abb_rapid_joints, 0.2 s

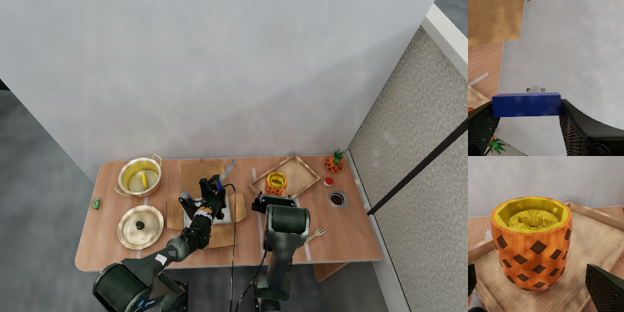R joints -9 105 -9 4 -67 -1, 327 -207 57, 91 -16 -39, -17 -99 0, 98. L joints -39 73 -22 -36 -34 -89, 313 2 186, 92 -28 -29, 37 30 88, 56. Camera -122 -37 1001, 56 -2 -83, -3 -100 0
T_ROB_R: MoveAbsJ [-9.1,104.9,-9.3,3.5,-66.7,-1.1], vmax, fine, tool0;
T_ROB_R: g_MoveTo 98.5;
T_ROB_L: MoveAbsJ [-39.4,73.0,-22.0,-35.8,-34.0,-89.2], vmax, fine, tool0;
T_ROB_L: g_MoveTo 55.8;

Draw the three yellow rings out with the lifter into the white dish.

T_ROB_R: MoveAbsJ [-9.2,108.8,-14.2,3.6,-66.6,-1.1], vmax, fine, tool0;
T_ROB_R: g_MoveTo 99.3;
T_ROB_L: g_MoveTo 40.3;
